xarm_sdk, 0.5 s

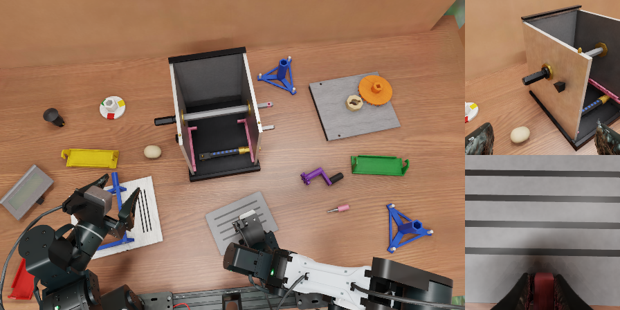R 146 -53 19, 47 17 -87, 32 -95 0, 12. L 248 209 273, 86 -45 -24, -47 -88 -4, 69. Camera 54 -9 947, 34 -2 -94, -9 -100 -1
right.set_servo_cartesian([146.4, -53.0, 19.4, -179.8, -30.1, 18.8])
right.set_gripper_position(111)
left.set_servo_cartesian([248.0, 209.1, 272.7, -170.6, -75.9, -37.5])
left.set_gripper_position(640)

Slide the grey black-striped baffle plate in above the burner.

right.set_servo_cartesian([152.8, -49.3, 49.3, -179.9, -29.9, 16.9])
right.set_gripper_position(0)
left.set_servo_cartesian([248.0, 209.1, 272.5, -171.0, -75.9, -37.2])
left.set_gripper_position(646)
